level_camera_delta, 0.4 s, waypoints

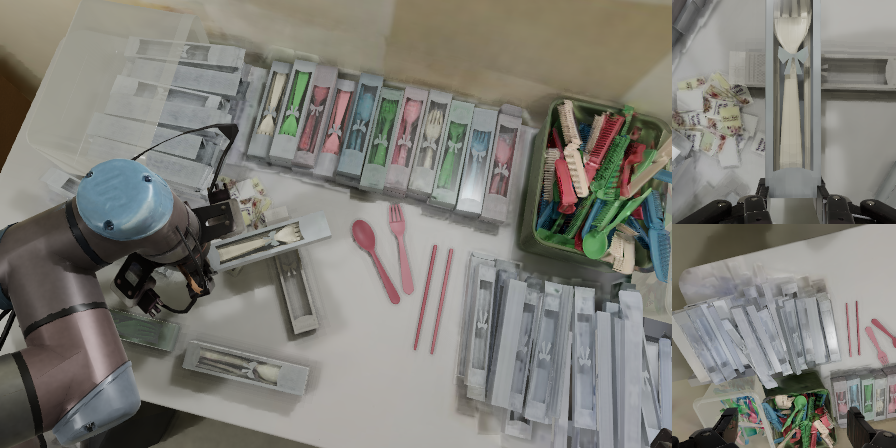R 310 456 -79, 18 90 41, -89 -3 46, 87. L -201 757 153, 0 100 0, 30 0 -95, 38. Camera 856, 0 96 27, 100 0 0

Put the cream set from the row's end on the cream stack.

R500500500 L477501428500563500490
